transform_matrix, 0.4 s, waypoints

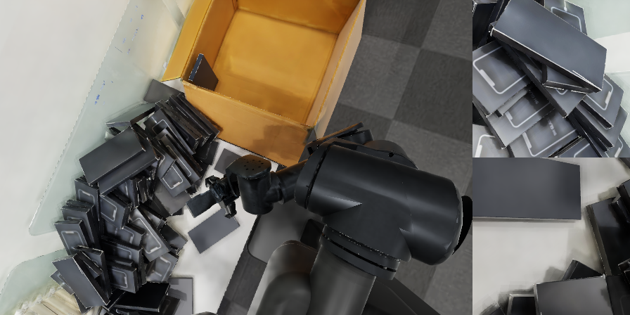R 268 -61 114, 28 47 -83, 84 -54 -2, 107. L 354 324 283, 77 -22 -59, -29 -96 -1, 107. Camera 107 -203 851, 21 -3 -98, -91 -38 -18
right matrix: 0.462 0.840 0.284 0.268 0.694 -0.542 0.473 -0.061 0.551 -0.021 -0.834 0.114; gripper: 0.107
left matrix: 0.566 -0.288 0.773 0.354 -0.182 -0.958 -0.224 0.324 0.804 -0.014 -0.594 0.283; gripper: 0.107

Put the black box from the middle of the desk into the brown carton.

right matrix: 0.449 0.849 0.280 0.232 0.718 -0.529 0.452 0.023 0.531 -0.002 -0.847 0.055
